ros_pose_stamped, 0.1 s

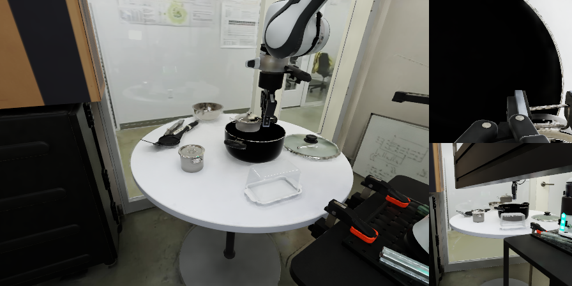R 516 22 175, 3 -2 -100, -81 58 -4, 35. Camera 44 552 423, 74 -50 -44, -55 -83 2
pose: {position: {x: 0.5161, y: 0.0222, z: 0.1749}, orientation: {x: -0.456, y: 0.890, z: -0.016, w: 0.008}}
gripper: {position: 0.0352}

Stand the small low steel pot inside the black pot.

pose: {position: {x: 0.5535, y: -0.0281, z: 0.1660}, orientation: {x: -0.486, y: 0.874, z: -0.011, w: 0.005}}
gripper: {position: 0.0004}
